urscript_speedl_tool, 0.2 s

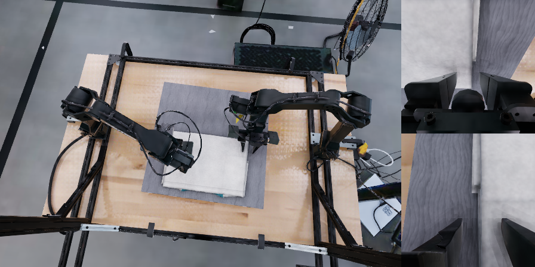R 190 916 246, -13 81 -57, -99 -5 14, 33. L -100 915 266, 8 91 40, -99 3 14, 33. Camera 1022, 1 95 32, 100 -1 0

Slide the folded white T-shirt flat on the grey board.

speedl(in_tool([-0.007, 0.002, 0.009, 0.01, 0.00, -0.03]), a=5) # right
rq_move(255) # right
speedl(in_tool([0.005, -0.004, 0.007, -0.01, 0.01, 0.00]), a=5) # left
rq_move(255) # left
